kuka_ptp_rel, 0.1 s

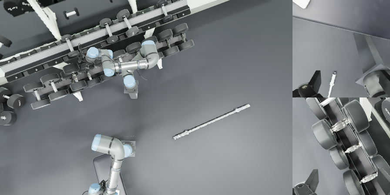R joints -73 -54 -111 -77 81 15, 372 -419 921, 49 -2 -87, -2 -100 2, 88. L joints -11 -81 -117 -90 105 39, 123 652 685, -31 -25 -92, 60 -80 1, 88. Camera -195 158 2266, 1 -21 -98, -100 -3 0

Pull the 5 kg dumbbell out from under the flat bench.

L: PTP_REL {A1 6.20, A2 -4.65, A3 -1.33, A4 -1.00, A5 6.07, A6 -0.25}
